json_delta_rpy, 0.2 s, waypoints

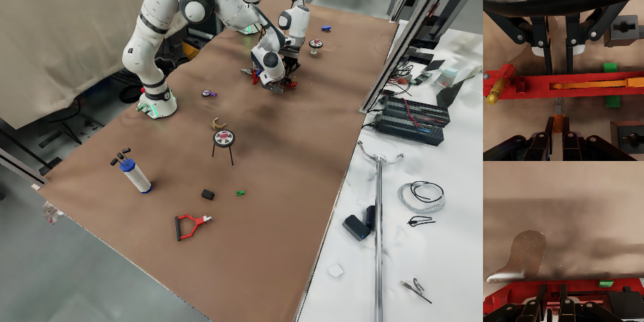R 494 -21 28, -2 65 -76, -100 -3 0, 19. L 495 56 29, 1 -26 -97, -100 0 -1, 12. Camera 855 -1124 852, -29 49 -82, 87 49 -2

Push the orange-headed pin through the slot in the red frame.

{"right": {"position": {"x": 2.5, "y": -4.2, "z": -1.4}, "rotation": {"roll": -0.4, "pitch": -0.4, "yaw": 0.3}}, "left": {"position": {"x": 0.8, "y": -1.5, "z": 0.1}, "rotation": {"roll": 0.1, "pitch": 0.1, "yaw": 0.0}, "grip": 0.00}}
